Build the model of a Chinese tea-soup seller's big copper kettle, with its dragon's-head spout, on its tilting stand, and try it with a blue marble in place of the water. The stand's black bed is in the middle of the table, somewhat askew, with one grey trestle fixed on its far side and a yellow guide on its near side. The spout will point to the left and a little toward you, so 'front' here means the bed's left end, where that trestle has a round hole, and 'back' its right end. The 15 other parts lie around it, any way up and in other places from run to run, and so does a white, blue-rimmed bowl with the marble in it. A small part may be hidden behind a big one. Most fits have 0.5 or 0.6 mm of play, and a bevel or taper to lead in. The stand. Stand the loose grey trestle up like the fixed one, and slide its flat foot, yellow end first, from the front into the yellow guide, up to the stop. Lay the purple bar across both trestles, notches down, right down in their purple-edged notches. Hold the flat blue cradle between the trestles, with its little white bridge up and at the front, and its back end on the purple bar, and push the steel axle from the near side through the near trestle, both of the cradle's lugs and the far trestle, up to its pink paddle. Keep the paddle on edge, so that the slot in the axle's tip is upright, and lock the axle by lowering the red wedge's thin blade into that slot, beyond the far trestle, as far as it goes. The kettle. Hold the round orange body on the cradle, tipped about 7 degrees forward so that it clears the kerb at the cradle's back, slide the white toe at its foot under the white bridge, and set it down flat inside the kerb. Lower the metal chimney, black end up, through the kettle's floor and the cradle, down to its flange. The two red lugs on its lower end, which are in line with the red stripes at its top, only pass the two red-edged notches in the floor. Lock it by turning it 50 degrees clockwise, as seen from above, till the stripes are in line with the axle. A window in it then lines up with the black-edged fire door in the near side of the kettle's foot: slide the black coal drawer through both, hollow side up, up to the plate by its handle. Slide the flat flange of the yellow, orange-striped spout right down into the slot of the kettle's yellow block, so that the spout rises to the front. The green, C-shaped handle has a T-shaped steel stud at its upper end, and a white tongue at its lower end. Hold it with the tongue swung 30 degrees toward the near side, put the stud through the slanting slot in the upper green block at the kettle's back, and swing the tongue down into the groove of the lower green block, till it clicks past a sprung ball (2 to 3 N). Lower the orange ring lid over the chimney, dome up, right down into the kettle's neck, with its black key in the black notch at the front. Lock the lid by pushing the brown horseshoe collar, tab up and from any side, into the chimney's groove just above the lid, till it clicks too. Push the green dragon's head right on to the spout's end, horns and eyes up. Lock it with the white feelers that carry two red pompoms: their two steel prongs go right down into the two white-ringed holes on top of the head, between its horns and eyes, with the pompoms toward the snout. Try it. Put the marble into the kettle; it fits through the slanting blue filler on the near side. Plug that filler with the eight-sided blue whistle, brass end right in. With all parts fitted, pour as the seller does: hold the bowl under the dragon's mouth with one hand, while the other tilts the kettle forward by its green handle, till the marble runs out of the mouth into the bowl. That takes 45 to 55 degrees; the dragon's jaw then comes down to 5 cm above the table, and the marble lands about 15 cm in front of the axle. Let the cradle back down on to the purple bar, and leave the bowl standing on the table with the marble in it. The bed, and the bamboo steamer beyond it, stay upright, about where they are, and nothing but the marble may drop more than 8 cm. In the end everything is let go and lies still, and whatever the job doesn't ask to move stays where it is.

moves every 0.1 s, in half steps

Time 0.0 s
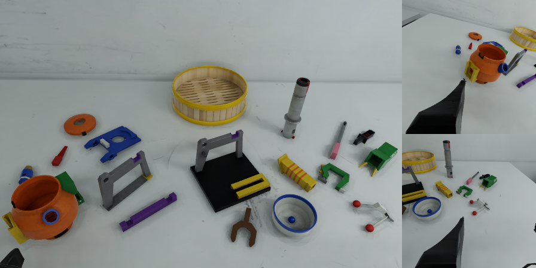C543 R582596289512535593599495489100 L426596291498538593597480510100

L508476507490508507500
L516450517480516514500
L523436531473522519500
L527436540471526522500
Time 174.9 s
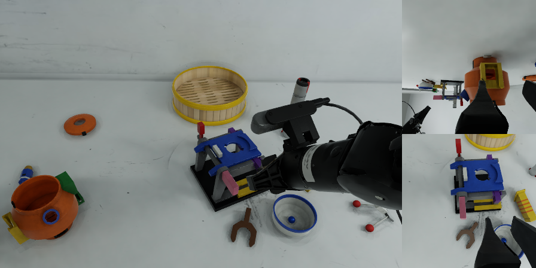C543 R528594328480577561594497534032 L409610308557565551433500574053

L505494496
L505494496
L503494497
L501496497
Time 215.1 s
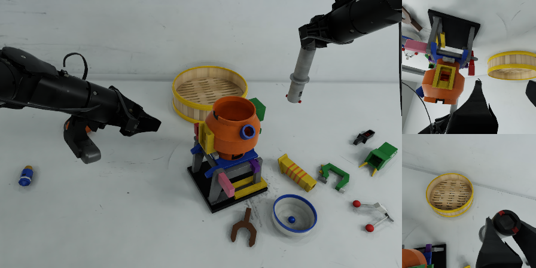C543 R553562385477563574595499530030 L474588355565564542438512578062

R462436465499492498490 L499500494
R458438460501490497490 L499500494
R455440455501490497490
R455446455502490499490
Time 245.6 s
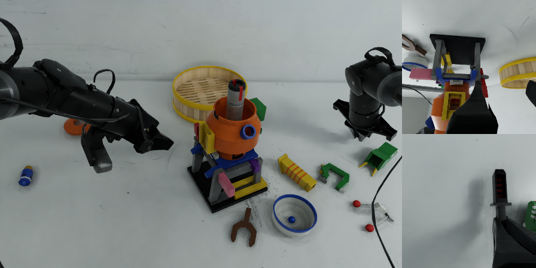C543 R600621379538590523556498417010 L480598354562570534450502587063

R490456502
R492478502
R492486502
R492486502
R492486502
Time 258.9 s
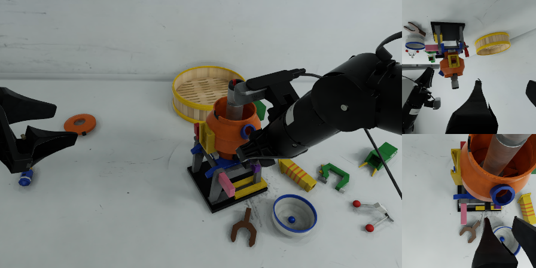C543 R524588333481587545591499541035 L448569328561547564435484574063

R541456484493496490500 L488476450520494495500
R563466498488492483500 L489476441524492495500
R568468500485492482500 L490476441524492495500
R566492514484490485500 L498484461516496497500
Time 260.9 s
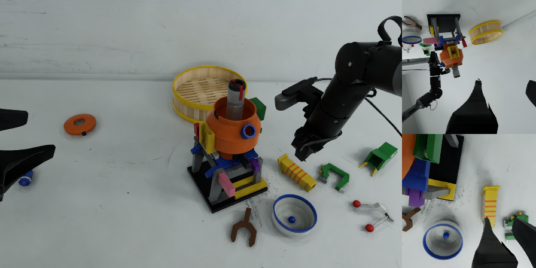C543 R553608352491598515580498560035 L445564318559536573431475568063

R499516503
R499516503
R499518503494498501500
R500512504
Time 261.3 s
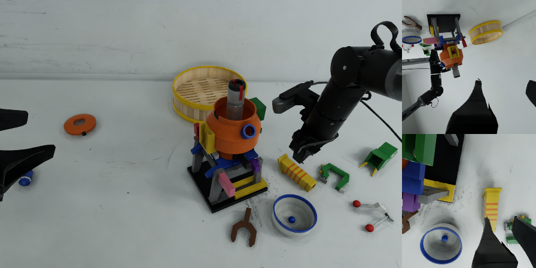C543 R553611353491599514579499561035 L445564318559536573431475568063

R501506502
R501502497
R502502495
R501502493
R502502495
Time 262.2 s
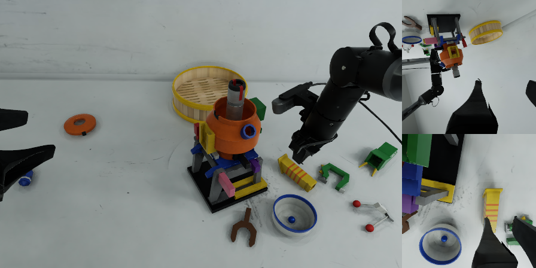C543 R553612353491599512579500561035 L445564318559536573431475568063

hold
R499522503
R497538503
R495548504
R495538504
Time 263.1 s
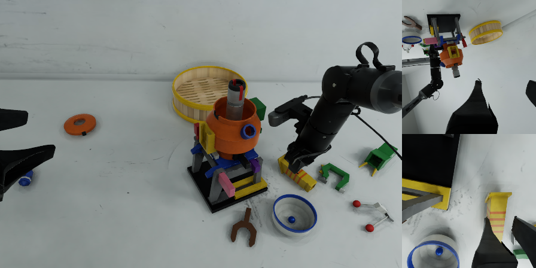C543 R553621354491599511580500561035 L445564318559536573431475568063

R493524503
R495516502
R495516502
R493518503
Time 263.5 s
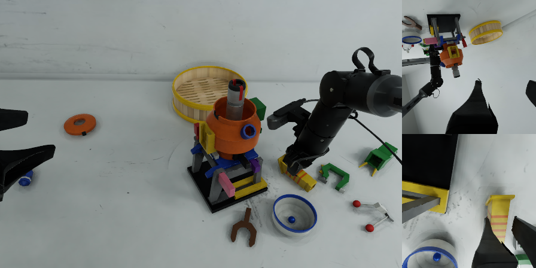C543 R553623354491599511580500561035 L445564318559536573431475568063

R492520502
R494516501
R496510500
R496506500
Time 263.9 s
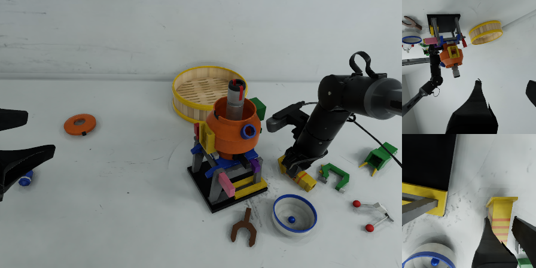C543 R553625354491599511580500560035 L445564318559536573431475568063

R496504500
R496504500
R496502500
hold
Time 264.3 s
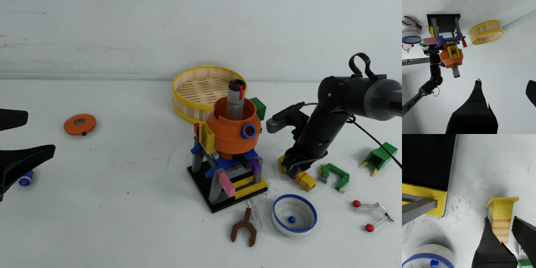C543 R553625354491599512580500560035 L445564318559536573431475568063

hold
hold
hold
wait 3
R500500500500500500476
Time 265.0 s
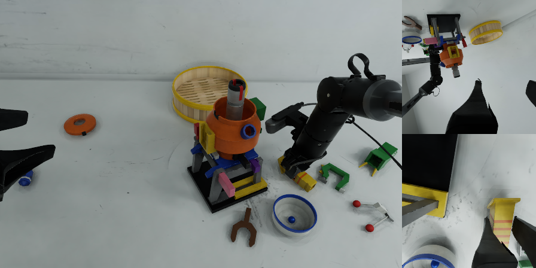C543 R552625354491599512579500561029 L445564318559536573431475568063

R500500500500500500476
R500500500500500500488
R500500500500500500489
R500500500500500500489
R500500500500500500489
R502476499
R504452498
R504430498
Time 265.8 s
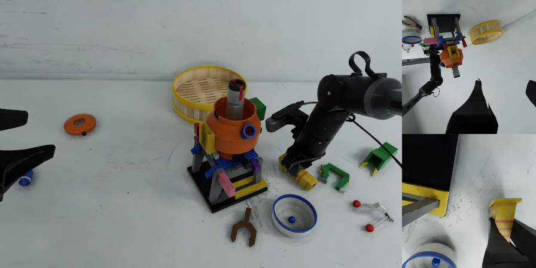C543 R552623354491599511579500561022 L445564318559536573431475568063

R504414498
R504436500
R504462500
R505480498
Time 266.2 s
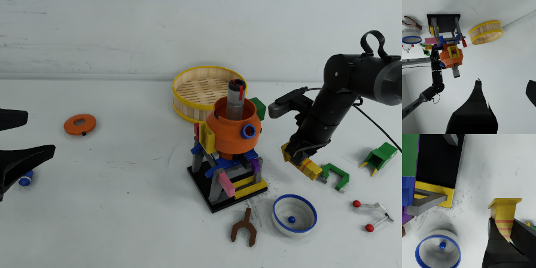C543 R552615354491599511579500561022 L445564318559536573431475568063

R506486499
R504486500
R504486500
R505488502
R505490502
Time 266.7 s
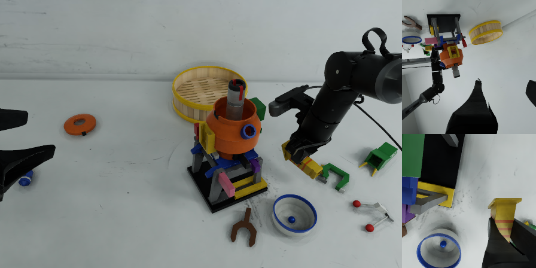C543 R552614354491599512579500561022 L445564318559536573431475568063

R503494501
hold
hold
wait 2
R529496506503502501490 L479484507503492507500
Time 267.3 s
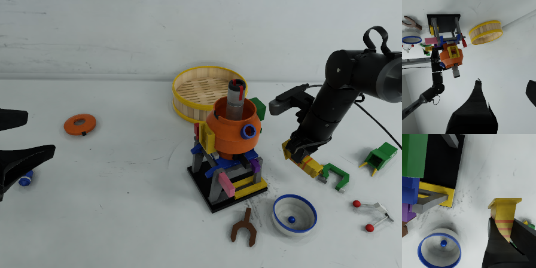C543 R552613354491599512579500561022 L445564318558536573431475568063

R558492511505504502490 L458466515504482514500
R582488515507504501490 L443450519506476519500
R561494509 L455462516505482515500
R533472524516508506490 L443454515506476519500
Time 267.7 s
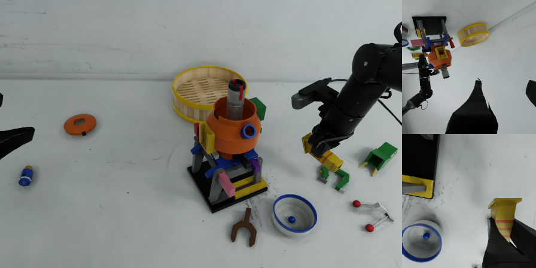C543 R563611356491598515581498558022 L439558320549537579427469561063

R512448541527514512490 L429440513510468522500
R487424552536520516490 L417418507513460525476
R469412558540522521490 L417408501516456526476
R451406556539524524490 L431400488520456524489
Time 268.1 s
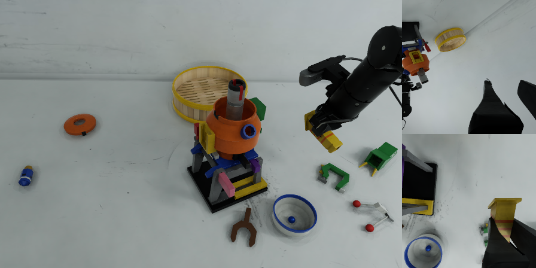C543 R562601362487594530586495551022 L429548321531537588422458546040

R436400553538524526490 L442392478524456520500
R423396544537522529490 L479392459530464508500
R416394538536520532490 L512392444535472499500
R421404529532518532490 L540430449526490490500
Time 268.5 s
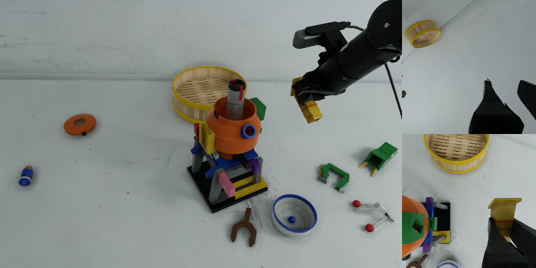C543 R550583370479583552592499538023 L427530313511522597417448521040

R429414522527514530490 L555466457519504483500
R435424517524512529490 L559494466512512479500
R436426509522510529490 L555518477503516479500
R434424506520510530490 L552526483500518476500
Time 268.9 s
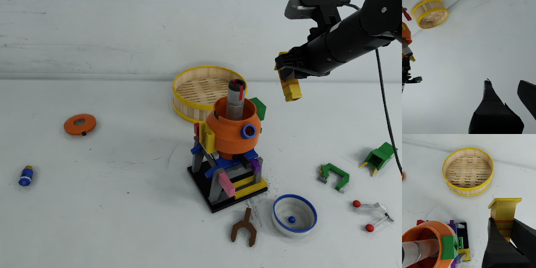C543 R540571371472572563594509532023 L438529306521515597414456526040

R434426504519510531490 L549530486496518477500
R434428499517508532490 L548536489494520478500
R432428496517508532490 L546538490492520477500
R434428495517508532490 L542540492491518480500
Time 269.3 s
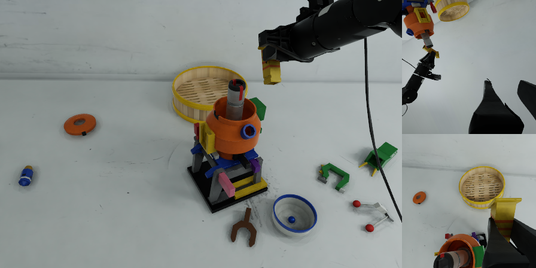C543 R529561370464563569593522528023 L446536304534516592413468538040

R431428490516506535490 L543544493487520482500
R434428486514506535490 L541548494485520481500
R438432484513504534490 L535546499485518481500
R435438479510504535490 L532556507479516483500
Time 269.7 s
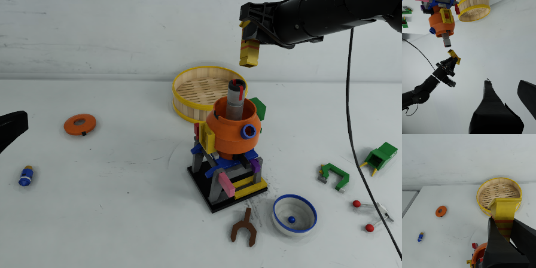C543 R520552368458553574590535527023 L452543303545519587415480548040

R434442475508504536490 L528564518474516486500
R438450475507504534490 L519562522473512488500
R437454472505502535490 L510538517483506492500
R437456467503500536490 L506518508492504497500
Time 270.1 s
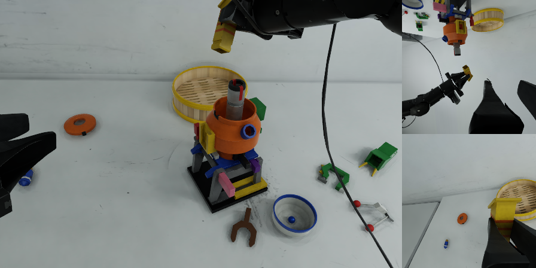C543 R508542362449541575581553526023 L455552305552527581417493556040

R445464472503500531490 L504506505
R443468467502500534490 L502504504
R436470461500500538490 L502504504
R445476466499498531490 L502504504
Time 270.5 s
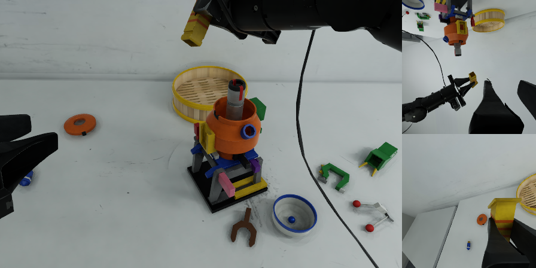C543 R499538357443533575571566525023 L456552306553527581417493556040

R443480462497498532490 L502502504
R441484457496496535490
R448488464496498530490
R447494461496496530490
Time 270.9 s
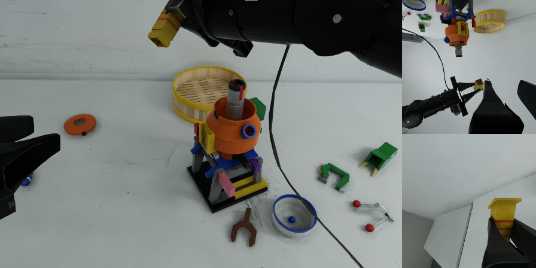C543 R489535349436524573556580523023 L456553306553528580418494557040

R442500456493496534490
R451502461496496530490
R450510459494496531490
R446518454493494532490
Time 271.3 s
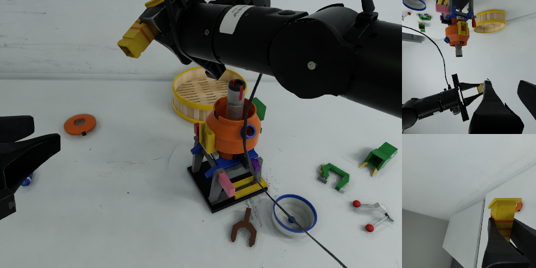C543 R481537342431517570542589519023 L456553306554528580418494557040

R453516460495496528490
R454526457494496529490
R457536458493498532490
R464538464493498527490
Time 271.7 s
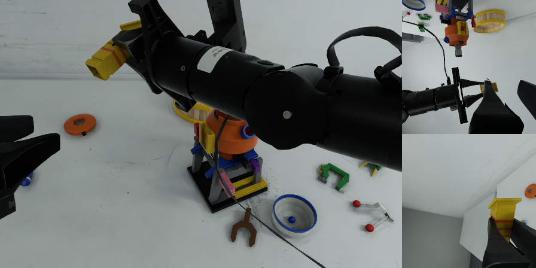C543 R474541335427510567527595515023 L456553306553528580418494557040

R466546465493496527490
R471552469496496524490
R473556470496496524490
R479544479499496516490
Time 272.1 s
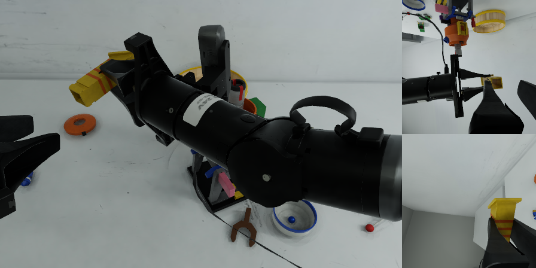C543 R469549328424502565511599510023 L456553306553527580418494557040

R485536482500496513490
R489532485501496511490
R491532484501496511490
R490532487502498508490
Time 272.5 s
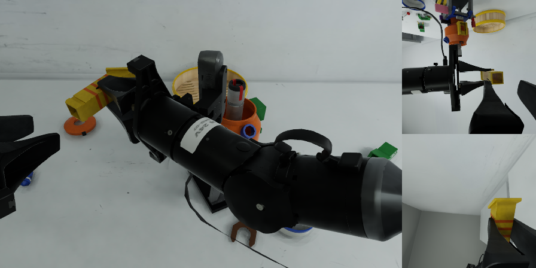C543 R468552326423498564505600509023 L456553306553527580418494557040

R490528487501498506490
R492526488501498506490
R493526490501498506490
R493528490501498506490
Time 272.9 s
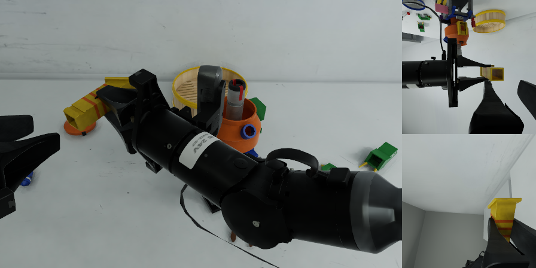C543 R468555324423495564500600508023 L456553306553527580418494557040

R493524490
R494520492
R494516496
R495514498
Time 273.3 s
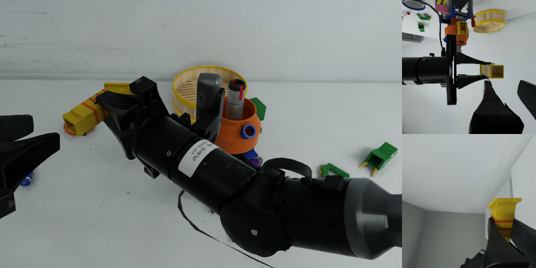C543 R467556323423494563498600507023 L456553306553527580418494557040

R495514498
R495514498
R497512497
R499508498
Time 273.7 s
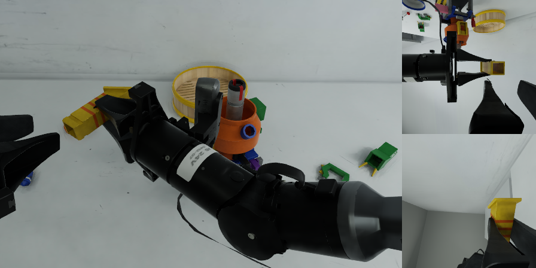C543 R467557323423494563498600508023 L456553306553527580418494557040

hold
hold
hold
hold
L511510519
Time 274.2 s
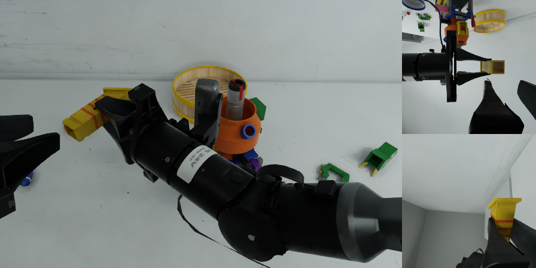C543 R467557323423493563498600508023 L456553306554527580418494557040

L519516533
L519520542
L510518533
L512516525
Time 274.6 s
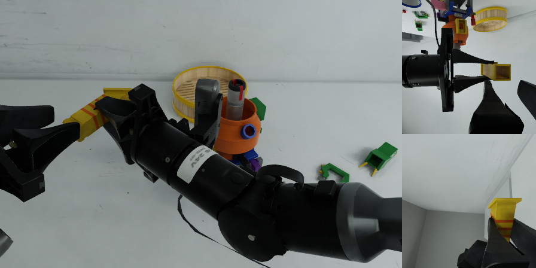C543 R467557323423494563499600508023 L459554312554527580418493557040

L512518521
L513516518
L509516516
L508514514
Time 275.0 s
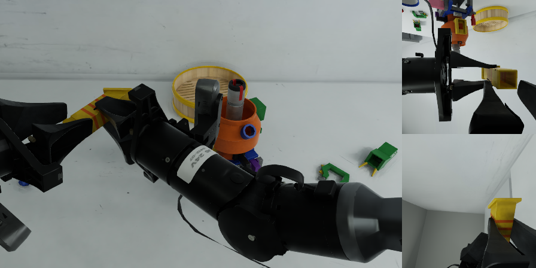C543 R467557323423494563499600508023 L461555315553527580418494557040

L506512508
L506512508
L506510508
L507510510
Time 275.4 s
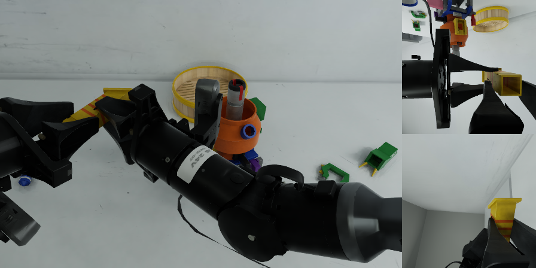C543 R467557323423494563499600508023 L462556317553527580418494557040

L504508505
L501506502
hold
hold
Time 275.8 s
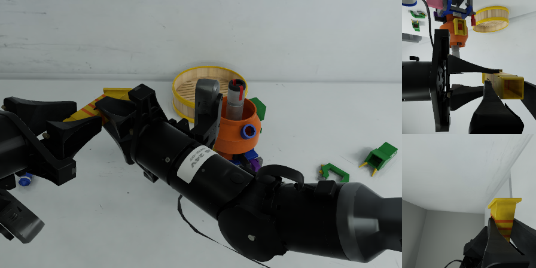C543 R467557323423494563499600508023 L463557318553527580418494557040

L500504500
L499504498
L499504498
L501504497
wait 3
L500502500498502501472
L498502501500502500472
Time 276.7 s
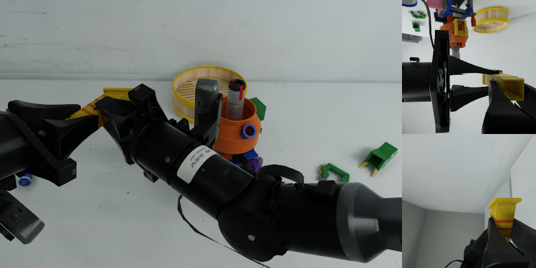C543 R467557323423494563499600508023 L463557318553527580418494557024

L500500500500502500485
L498500501500500500490
L498500501500500500490
L498500501500500500490
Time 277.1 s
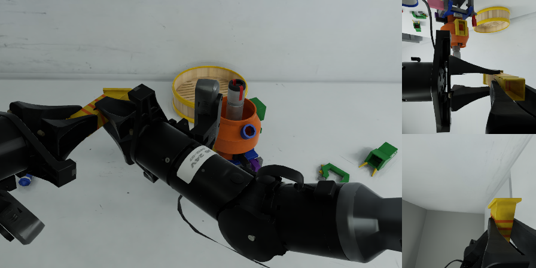C543 R467557323423494563499600509023 L463557318554527580418494557022

R500500500500500500521
R500500500500500500521
R500500500500500500514
hold
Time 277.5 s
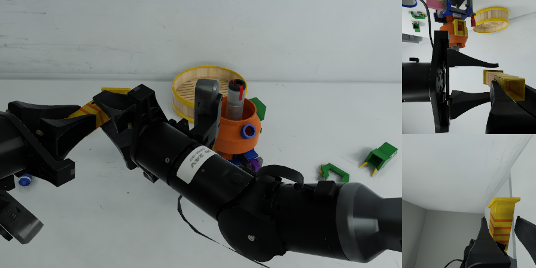C543 R467557323423494563499600509042 L463557318553527580418494557022

R510502493
R522502486
R531500477
R535492471
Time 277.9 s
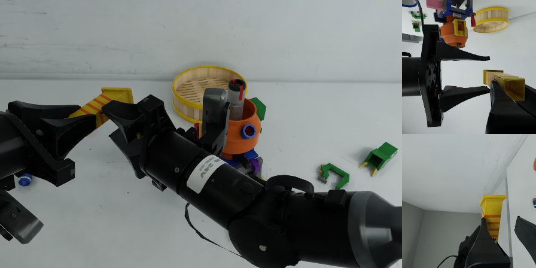C543 R470560321423496563500600508043 L463557318553527580418494557022

R536488468 L510502507506506513490
R537488465 L517502512511512528490
R547500492493506499500 L518500516516516535490
R559512519486514493500 L516494517519518537490
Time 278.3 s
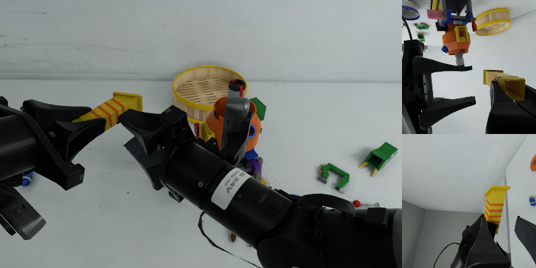C543 R475560317422495563500600508043 L465559319555531577422485561022

R555516530483516492500 L511490515519514531490
R565528536480520489500 L513490514518514529490
R571534536476520487500 L516494515517516532490
R562530529477518488500 L515494513515514528490
